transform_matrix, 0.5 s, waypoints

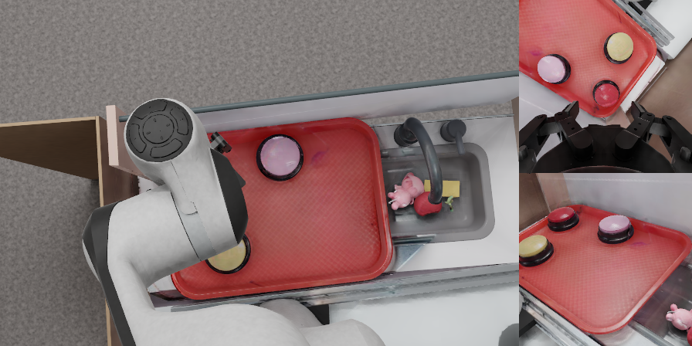R 282 133 224, -7 2 -100, -64 77 6, 85. Camera 208 23 1112, 9 1 -100, -4 -100 -1
matrix: -0.767 -0.638 -0.073 0.282 -0.640 0.768 0.021 0.133 0.043 0.062 -0.997 0.224; gripper: 0.085

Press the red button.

matrix: -0.752 -0.655 -0.078 0.274 -0.658 0.752 0.030 0.123 0.039 0.074 -0.996 0.229
